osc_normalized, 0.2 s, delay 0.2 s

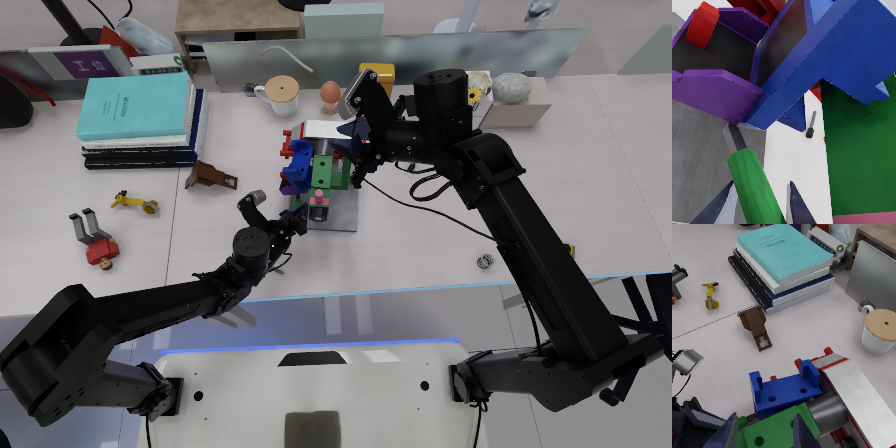R 380 -53 329, 44 77 -46, 86 -51 -3, 29. L 351 25 122, 82 -49 -30, -5 -58 81, 26. Camera 32 -29 793, 39 -3 -92, -4 -100 1

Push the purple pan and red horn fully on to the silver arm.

[0.061, 0.126, -0.086, -0.068, 0.037, 0.063, 0.36, 0.000, 0.000, 0.000, 0.000, 0.000, 0.000, 0.46]
